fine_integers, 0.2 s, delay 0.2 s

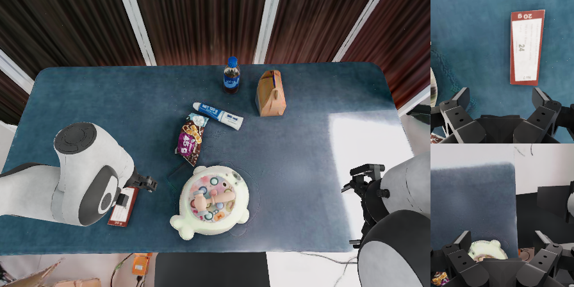R 335 -251 310, 0 1 -100, -100 3 0, 85. L 434 243 78, 0 0 -100, 16 99 0, 85. Camera 263 -7 767, 42 3 -91, 4 -100 -1
33500,-25078,30984,-21901,22488,112,8497,43362,24303,7809,2557,31270,-13,8493

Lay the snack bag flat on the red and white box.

33500,-25077,30984,-21900,22489,113,8500,46768,20556,8241,2553,31309,-4,8466
